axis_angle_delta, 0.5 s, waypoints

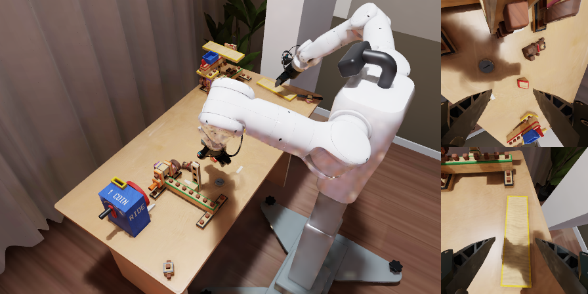R 464 -540 63, 49 -9 -87, -17 -99 0, 76. L 423 100 102, 22 -31 -92, 93 -23 30, 75. Camera -79 816 1036, 39 -58 -71, -83 -56 0

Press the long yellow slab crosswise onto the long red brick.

right position: 0.2 -0.4 -1.5; rotation: 0.25 -0.21 -0.94 1.2; gripper: 7.7
left position: 0.0 0.0 0.0; rotation: -0.01 -0.33 0.94 0.1; gripper: 7.6
